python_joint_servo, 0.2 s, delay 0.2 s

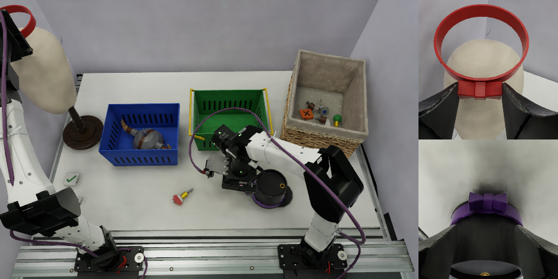R joints 43 101 71 -61 0 -39, 221 -129 62, -1 -1 -100, 99 -13 -1, 64. L joints 24 92 124 -41 3 -3, 409 472 489, 92 36 -15, 37 -93 5, 46. Camera -162 3 941, 53 0 -85, -1 -100 0
right.servo_j([0.745, 1.758, 1.235, -1.070, 0.006, -0.683])
right.gripper.move(0.064)
left.servo_j([0.410, 1.605, 2.165, -0.718, 0.050, -0.056])
left.gripper.move(0.046)

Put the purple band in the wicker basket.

right.servo_j([0.747, 1.792, 1.146, -0.928, 0.014, -0.656])
left.servo_j([0.410, 1.605, 2.165, -0.717, 0.050, -0.056])
left.gripper.move(0.000)
